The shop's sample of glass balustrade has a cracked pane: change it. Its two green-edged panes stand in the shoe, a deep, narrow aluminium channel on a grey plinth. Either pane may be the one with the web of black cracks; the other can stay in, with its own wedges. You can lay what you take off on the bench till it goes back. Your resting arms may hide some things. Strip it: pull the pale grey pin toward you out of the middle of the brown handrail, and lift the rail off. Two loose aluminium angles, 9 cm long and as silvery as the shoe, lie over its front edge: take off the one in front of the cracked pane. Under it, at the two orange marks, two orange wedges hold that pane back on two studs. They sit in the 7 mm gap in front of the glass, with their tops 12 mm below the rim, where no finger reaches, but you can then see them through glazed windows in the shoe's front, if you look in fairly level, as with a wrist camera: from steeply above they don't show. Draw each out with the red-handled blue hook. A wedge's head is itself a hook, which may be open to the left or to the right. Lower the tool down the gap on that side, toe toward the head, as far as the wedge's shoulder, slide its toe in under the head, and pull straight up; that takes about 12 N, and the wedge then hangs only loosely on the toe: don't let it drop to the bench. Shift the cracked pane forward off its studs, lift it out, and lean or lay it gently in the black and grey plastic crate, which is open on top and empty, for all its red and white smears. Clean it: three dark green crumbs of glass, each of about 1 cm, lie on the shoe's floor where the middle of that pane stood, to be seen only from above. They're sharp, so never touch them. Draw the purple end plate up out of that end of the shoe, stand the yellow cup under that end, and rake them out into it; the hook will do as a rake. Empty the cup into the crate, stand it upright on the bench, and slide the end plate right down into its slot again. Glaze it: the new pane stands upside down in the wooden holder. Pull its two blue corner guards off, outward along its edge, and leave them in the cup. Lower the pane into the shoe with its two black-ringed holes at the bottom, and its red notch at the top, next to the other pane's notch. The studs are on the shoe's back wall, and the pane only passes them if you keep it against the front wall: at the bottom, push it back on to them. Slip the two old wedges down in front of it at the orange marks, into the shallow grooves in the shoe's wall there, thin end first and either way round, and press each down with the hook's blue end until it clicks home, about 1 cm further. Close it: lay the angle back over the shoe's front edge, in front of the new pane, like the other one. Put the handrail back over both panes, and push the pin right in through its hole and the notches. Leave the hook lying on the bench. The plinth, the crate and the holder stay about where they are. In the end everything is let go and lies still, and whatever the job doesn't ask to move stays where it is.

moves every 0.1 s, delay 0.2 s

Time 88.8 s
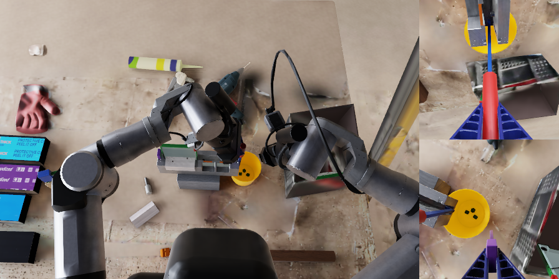C565 R547728352484590539592500539010e607664287 L526724351535593506507491599016e443664312

hold
hold
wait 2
R501498501506501501491 L502489500
R502496501512502502491 L503478500499500500490
R503495499519501505491 L506464501498500500490
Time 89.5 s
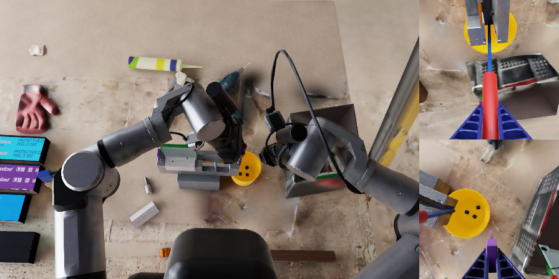C565 R547727353483588544592499538010e610663284 L526723351535594506507491599016e445662312

R503493499525500508491 L506456502497500500490
R503495495522499509491 L505462503503499496490
R502496493518498510491 L503473502508498493490
R503497496514498509491 L499487497513500491490
R503499496512498509491 L498495495517501489490
